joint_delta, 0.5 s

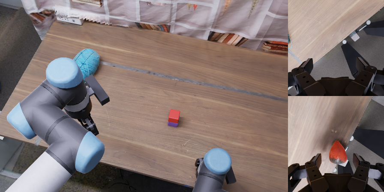R joints -190 -98 149 -142 -90 55, 308 -167 39, 0 0 -100, -91 -42 0, 64. L joints -203 -116 116 -90 -89 17, 334 251 305, 0 1 -100, -65 -76 -1, 85. Camera 25 -17 1132, 47 12 -87, 24 -97 0

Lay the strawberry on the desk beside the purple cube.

R500528511462500503460
